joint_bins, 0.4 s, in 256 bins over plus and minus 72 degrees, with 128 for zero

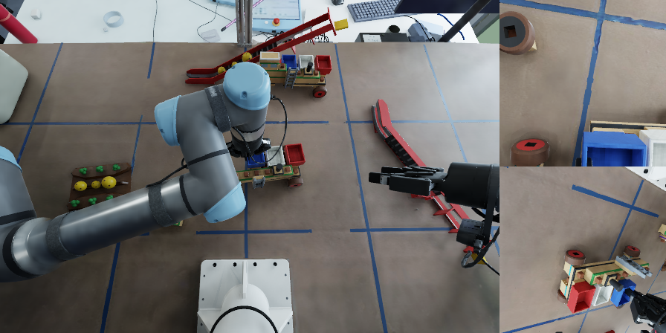R joints 24 -111 127 -19 94 -112, 308 -300 258, 35 63 -69, -32 77 55, 72. L joints -28 -144 -85 -84 -109 -77, 414 -10 115, 0 1 -100, 10 -100 -1, 5. Camera 184 -5 699, 32 -2 -95, -3 -100 1

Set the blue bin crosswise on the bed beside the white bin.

128 128 128 128 128 128 208 129 129 129 126 129 127 0
